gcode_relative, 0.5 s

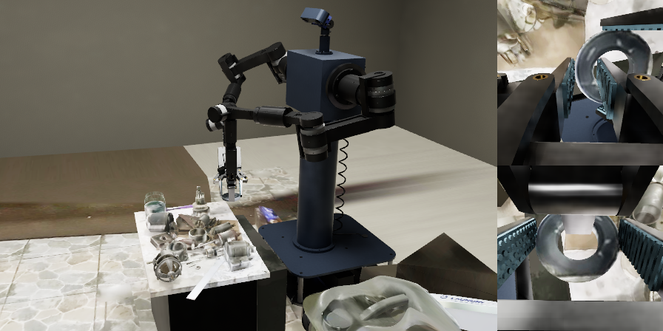R 391 11 107, 19 68 -71, 97 -26 1, 69. L 397 33 112, 0 0 -100, -26 -97 0, 21. Camera 951 1737 894, -32 -88 -34, -94 34 0

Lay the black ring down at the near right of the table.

T1 G91 G1 X0.0 Y0.0 Z0.0 A0.0 B0.0 C0.0 S59.7
T2 G91 G1 X0.4 Y0.3 Z-0.1 A0.0 B0.0 C0.0 S32.2
